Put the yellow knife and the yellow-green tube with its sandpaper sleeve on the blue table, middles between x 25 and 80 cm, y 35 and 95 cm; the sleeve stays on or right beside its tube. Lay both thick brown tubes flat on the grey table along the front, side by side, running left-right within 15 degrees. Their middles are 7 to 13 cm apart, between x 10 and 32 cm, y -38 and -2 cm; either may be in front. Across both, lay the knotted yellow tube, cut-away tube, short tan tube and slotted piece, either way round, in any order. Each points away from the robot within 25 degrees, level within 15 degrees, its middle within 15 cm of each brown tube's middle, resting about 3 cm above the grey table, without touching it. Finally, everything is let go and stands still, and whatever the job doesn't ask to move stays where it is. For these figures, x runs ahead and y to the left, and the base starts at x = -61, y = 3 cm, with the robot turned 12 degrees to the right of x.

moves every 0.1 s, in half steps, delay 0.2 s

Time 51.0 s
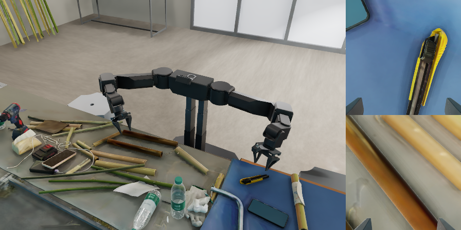C533 R433730556527585454412502453052e393695652 L597726489476594477451508587064e643695567

R473484472497524504500 L430502539505534493500
R479482471497522504500 L431502541504534491500
R476486470499520503500 L430506542502532492500
R471488466498520501500 L430504542501528493500
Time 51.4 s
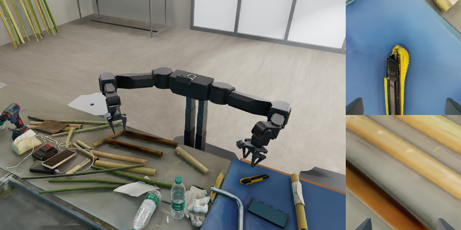C533 R425729552516585450404501471052e393694650 L585727496476596485471508595064e641692564

R468488463498520501500 L431506544501528493500
R466488464498520501500 L430506547501530493500
R468488463498520501500 L430506547501530493500
R468488463499520503500 L432504546501528493500e475470480
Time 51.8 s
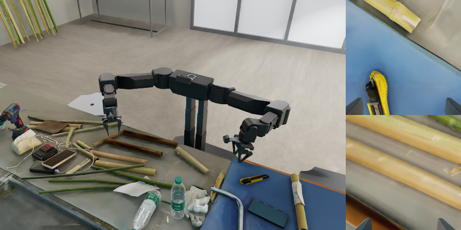C533 R418729546509586449401502486052e394693647 L573727503478597488489510599064e637689561

R468488463499520503500 L432504546499528494500e470464480
R468486463498518501500 L433502545499528494500
R466488464498520501500 L436508545500528491500
R464490465498522501500 L438506544500528491500
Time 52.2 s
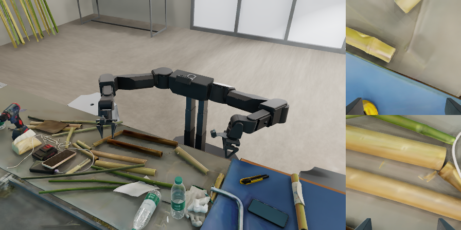C533 R410729540501586449400502501052e396692642 L560726511480597490507512599064e633684558

R468492463499520503500 L436506545500528491500
R468492463499520503500 L435508544501528493500e455458477
R468494463498520501500 L435508544501528493500e449450478
R466494464498520501500 L445506540496526489500
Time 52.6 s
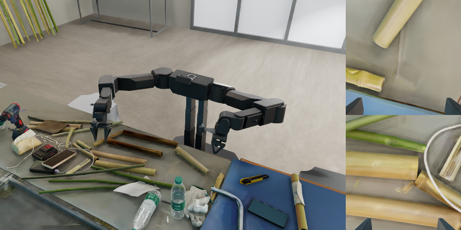C533 R402730535493587451401501517052e397692637 L547727518481598492524512596064e626680553

R466500464498522501500 L443510541497526490500
R468504463499522503500 L442516544497528490500
R470508464501522502500 L441520542497528490500e434462477
R469510465500522500500 L440526545500528491500e431462479
